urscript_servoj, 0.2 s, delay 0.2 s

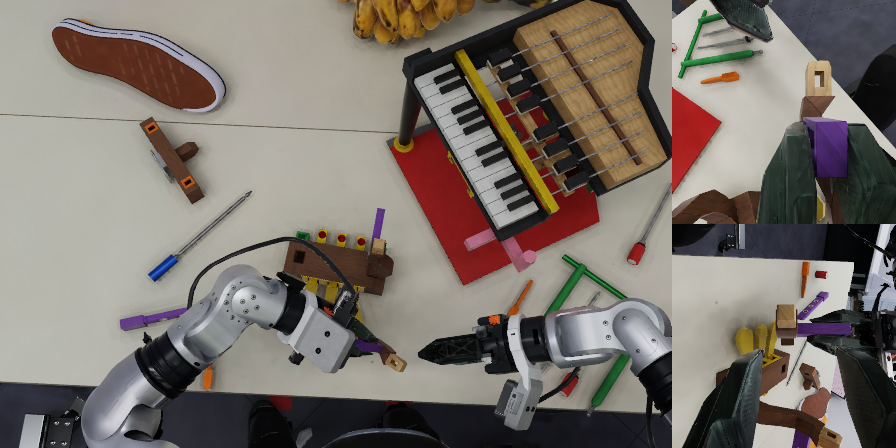R joints -66 -91 66 -13 -29 -64 -5, 183 -79 143, -6 85 -52, -4 52 85, 41. L joints -47 53 -37 -19 -26 6 -70, 198 -4 122, -27 -80 -54, -81 49 -33, 10. Camera 87 38 933, 31 0 -95, -2 -100 0
servoj([-1.1527, -1.5954, 1.1483, -0.2263, -0.5036, -1.1204, -0.0944]) # right
rq_move(128) # right
servoj([-0.8273, 0.9287, -0.6431, -0.3295, -0.4481, 0.1116, -1.2285]) # left
rq_move(224) # left

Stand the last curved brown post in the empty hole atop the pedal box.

rq_move(131) # right
servoj([-0.8366, 0.9343, -0.6288, -0.3397, -0.4541, 0.1085, -1.2248]) # left
rq_move(255) # left
